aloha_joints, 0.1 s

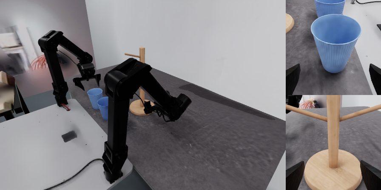R joints -3 97 48 -6 -77 -55, 332 -165 115, 19 96 -20, 98 -20 0, 74. L joints 16 91 45 -82 56 133, 166 207 103, -13 -89 -43, -99 14 1, 88. Camera -140 -642 554, 56 65 -52, 76 -65 0
[0.285, 1.587, 0.787, -1.440, 0.969, 2.315, 1.00, -0.046, 1.698, 0.837, -0.100, -1.342, -0.966, 0.85]

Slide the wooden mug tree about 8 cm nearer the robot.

[0.285, 1.587, 0.787, -1.441, 0.969, 2.315, 1.00, 0.058, 1.719, 0.766, 0.296, -1.264, -0.661, 0.63]
